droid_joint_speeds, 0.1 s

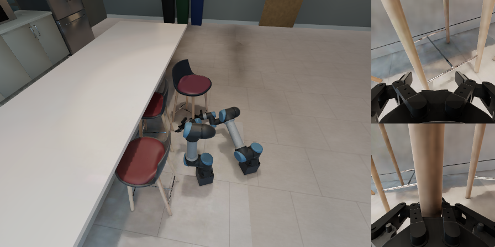R joints -172 -29 85 -199 -26 -25, 680 207 221, 22 94 -26, 95 -27 -17, 15. L joints -201 -92 141 -150 -38 -63, 464 425 328, 39 69 -60, 78 -60 -18, 85. Camera -834 661 1746, 68 -17 -71, -25 -97 0

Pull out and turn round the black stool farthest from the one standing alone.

[-0.02, 0.02, 0.00, -0.07, -0.02, 0.01, 0.83, 0.00, 0.00, 0.00, 0.00, 0.00, 0.00, 0.00]
